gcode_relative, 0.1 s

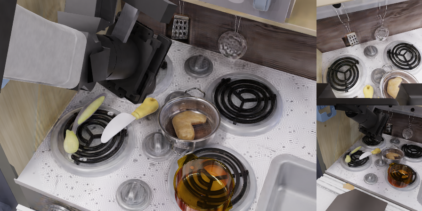R 432 34 92, 74 -19 -65, -28 -96 -4, 36. Camera 1 -179 645, 57 24 -78, 39 -92 0

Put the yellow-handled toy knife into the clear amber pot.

G91 G1 X1.1 Y0.5 Z-2.8 A0.0 B0.0 C-0.2 S36.2
